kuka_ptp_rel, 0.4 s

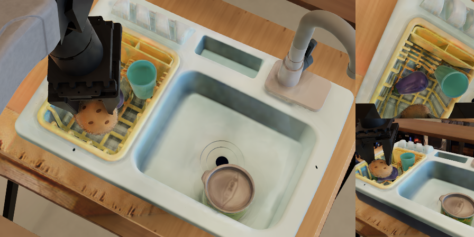R joints 11 93 75 -65 3 -16, 273 32 104, 14 -3 -99, 45 -89 9, 35. Camera 55 -202 791, 35 18 -92, 46 -89 0

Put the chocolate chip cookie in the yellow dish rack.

PTP_REL {A1 -0.83, A2 -0.38, A3 -8.16, A4 7.82, A5 -0.07, A6 -0.69}
GRIP(29.0)
